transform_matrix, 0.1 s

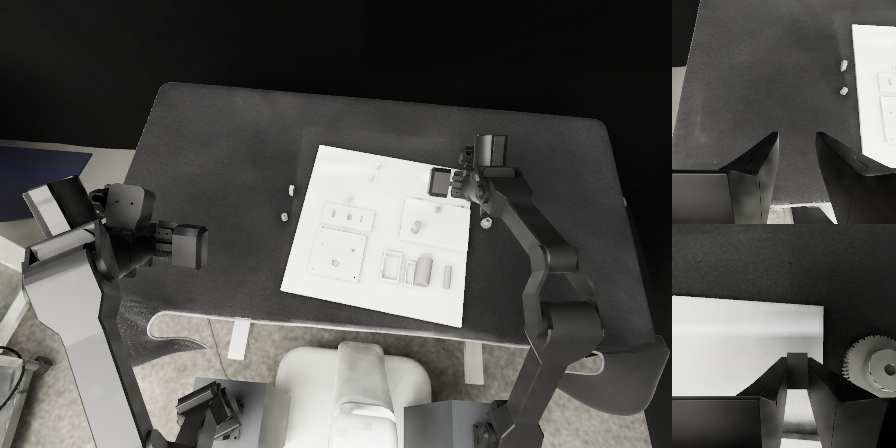R 526 -214 50, 57 -3 -82, -5 -100 1, 10. L 266 337 262, 63 -4 -77, -5 -100 1, 24. Camera 19 55 854, 43 2 -90, 8 -100 2
right matrix: 0.818 -0.047 0.573 0.526 -0.035 -0.999 -0.031 -0.214 0.574 0.005 -0.819 0.050; gripper: 0.010
left matrix: 0.772 -0.052 0.634 0.266 -0.035 -0.999 -0.039 0.337 0.635 0.008 -0.772 0.262; gripper: 0.024

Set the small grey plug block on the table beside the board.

right matrix: 0.820 -0.042 0.571 0.516 -0.033 -0.999 -0.026 -0.217 0.572 0.003 -0.821 0.053; gripper: 0.004
left gripper: 0.025
